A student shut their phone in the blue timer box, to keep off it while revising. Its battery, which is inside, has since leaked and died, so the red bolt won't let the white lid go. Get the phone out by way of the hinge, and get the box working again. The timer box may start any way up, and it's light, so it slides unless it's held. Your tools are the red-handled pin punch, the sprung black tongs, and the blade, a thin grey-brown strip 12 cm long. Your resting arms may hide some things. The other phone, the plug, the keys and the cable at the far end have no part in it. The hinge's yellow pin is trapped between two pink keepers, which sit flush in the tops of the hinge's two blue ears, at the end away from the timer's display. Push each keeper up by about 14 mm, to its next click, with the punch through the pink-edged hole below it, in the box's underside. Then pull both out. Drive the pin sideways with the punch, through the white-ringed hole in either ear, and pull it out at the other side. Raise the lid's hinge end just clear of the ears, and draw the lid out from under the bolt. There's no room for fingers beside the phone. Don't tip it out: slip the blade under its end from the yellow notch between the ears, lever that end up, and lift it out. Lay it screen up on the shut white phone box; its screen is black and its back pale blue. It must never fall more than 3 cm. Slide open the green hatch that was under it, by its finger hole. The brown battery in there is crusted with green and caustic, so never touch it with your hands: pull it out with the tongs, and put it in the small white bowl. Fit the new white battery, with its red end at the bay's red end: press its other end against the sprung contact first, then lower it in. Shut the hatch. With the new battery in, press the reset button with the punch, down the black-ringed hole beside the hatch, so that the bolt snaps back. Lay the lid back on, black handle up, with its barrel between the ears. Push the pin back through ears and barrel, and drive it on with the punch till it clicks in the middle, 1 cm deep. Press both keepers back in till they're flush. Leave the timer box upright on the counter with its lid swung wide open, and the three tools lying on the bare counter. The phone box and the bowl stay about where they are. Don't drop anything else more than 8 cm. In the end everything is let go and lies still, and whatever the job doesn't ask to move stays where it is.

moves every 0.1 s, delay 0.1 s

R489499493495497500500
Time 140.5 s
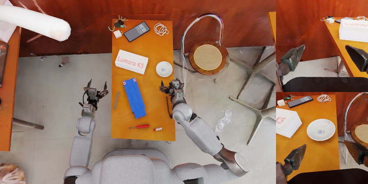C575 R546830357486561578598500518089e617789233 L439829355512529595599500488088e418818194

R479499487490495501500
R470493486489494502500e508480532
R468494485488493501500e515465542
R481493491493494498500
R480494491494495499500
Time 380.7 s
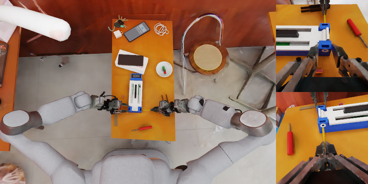C575 R517838310424565501501500600005e617717271 L488836310581558498497501400028e371733270

R497499500
R498500500
R498500500
R498500500
R497499500
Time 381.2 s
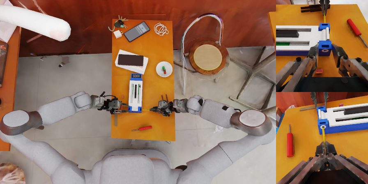C575 R516838310424565501501500600005e616717272 L488836310581558498497501400028e371733270

R497499500
R498499500
R496500500
R493500501
R492499500
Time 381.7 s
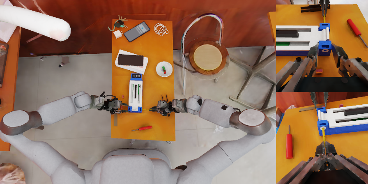C575 R514838310424565501501500600005e616717273 L488836310581558498497501400028e371733270

R492499500
R492500500
R492500500
R494499500
R495499500
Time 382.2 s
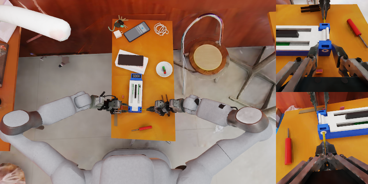C575 R511838310424565501501500600005e614717275 L488836310581558498497501400028e371733270

R496500500
R496500500
R494499500
R492499500
R493499500e501504501
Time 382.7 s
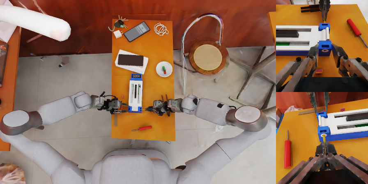C575 R508838310424565501501500600005e613718276 L488836310581558498497501400028e371733270

R493499500e501504500
R493499500
R494499500
R496500500
hold
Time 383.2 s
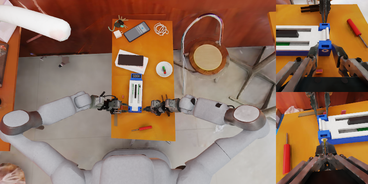C575 R506838310424565501501500600005e613719277 L488836310581558498497501400028e371733270

hold
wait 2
R500499500500501501514
R500499500500501500509
R500500500500500500507
hold
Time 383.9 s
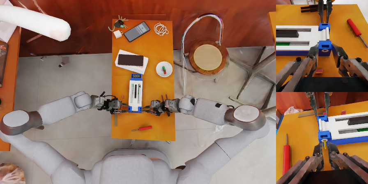C575 R506838310424565501502500600014e613719277 L488836310581558498497501400028e371733270

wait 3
R506501500
R511502499
R516503500
R516503500
R510502501
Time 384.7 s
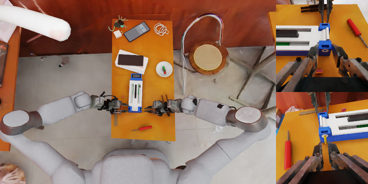C575 R510839310424565501501500600014e614719275 L488836310581558498497501400028e371733270

R505501501
R502500500500501500486
R502501500500501500486
R501501500500500500492
hold
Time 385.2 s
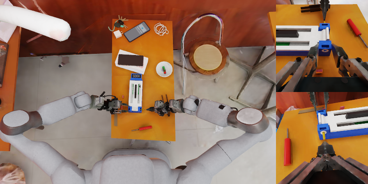C575 R511839310424564501502500600000e615719274 L488836310581558498497501400028e371733270

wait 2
R499501500
R496501500
R494500500
R494499501
R493499500
R491499499
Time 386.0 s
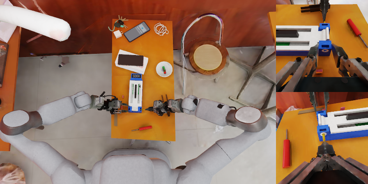C575 R509839311424565501501500600000e614719276 L488836310581558498497501400028e371733270

R491499499
R490499498
R489498498
R488498498
R492499496e501504500
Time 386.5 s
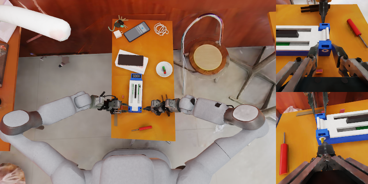C575 R505839312424565502502499600000e612720277 L488836310581558498497501400028e371733270

R497500496e503504498
R502499495
R505500495
R507500496
R508501496
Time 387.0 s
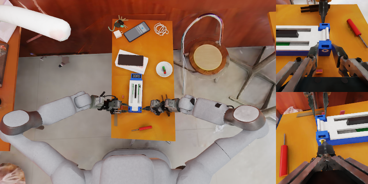C575 R506839311424564502502499600000e613721277 L488836310581558498497501400028e371733270

R509501496
R508501497
R505501498
hold
hold
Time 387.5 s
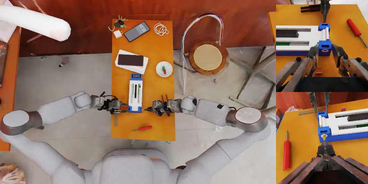C575 R508839310424565501501500600000e615720275 L488836310581558498497501400028e371733270

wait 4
R498500500
R496500500
R495500500
R494500499
R493500499
R491499499
R491499499
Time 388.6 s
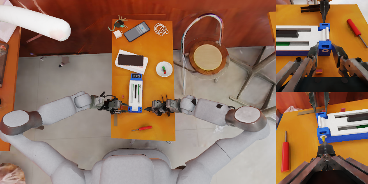C575 R507839311424565501502500600000e614720276 L488836310581558498497501400028e371733270

R490499499
R493499498
R495498498
R500498498
R503498498
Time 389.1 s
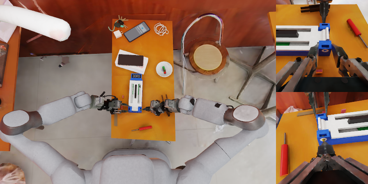C575 R506839311424565501502500600000e613721277 L488836310581558498497501400028e371733270

R505499498
R506500498
R507500499
R506500500
R504500501
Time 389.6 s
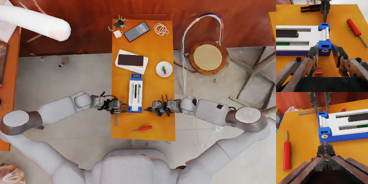C575 R508839310424565501501500600000e614720275 L488836310581558498497501400028e371733270

hold
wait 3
R498500500
R496500500
R494500500
R493500500
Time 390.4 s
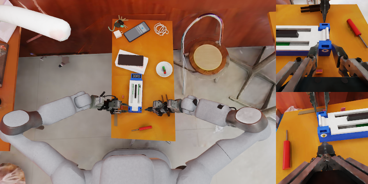C575 R508839310424565501502500600000e614720275 L488836310581558498497501400028e371733270

R493500499
R493499499
R492499499
R492499499
R493500498
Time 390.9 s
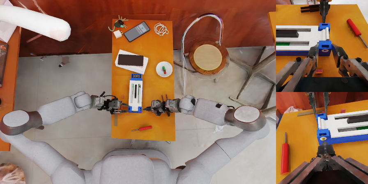C575 R506839311424565501502500600000e613720277 L488836310581558498497501400028e371733270

R495500498
R496500498
R496499498
R500499498
R503499498
R505499498
R506499499
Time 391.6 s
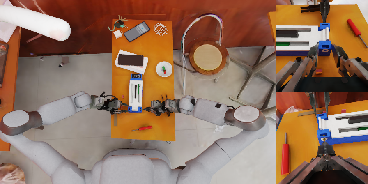C575 R506839310424565501501500600000e614721276 L488836310581558498497501400028e371733270

R507499500
R506500500
R504501500
hold
hold
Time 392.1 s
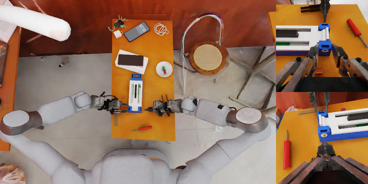C575 R509839310424565501501500600000e615720275 L488836310581558498497501400028e371733270

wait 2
R498500500
R496500501
R494499501
R493499500
R493500500
R492500499
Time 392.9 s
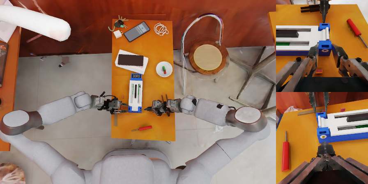C575 R507839311424565501502500600000e614720276 L488836310581558498497501400028e371733270

R492500499
R493499498
R494499498
R495500498
R496500499
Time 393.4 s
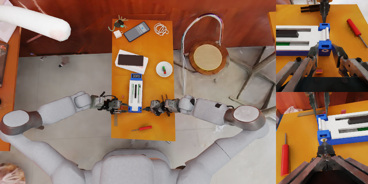C575 R505839311424565501502500600000e613720277 L488836310581558498497501400028e371733270

R496499499
R500499499
R503499499
R506499499
R507500499
R508500500
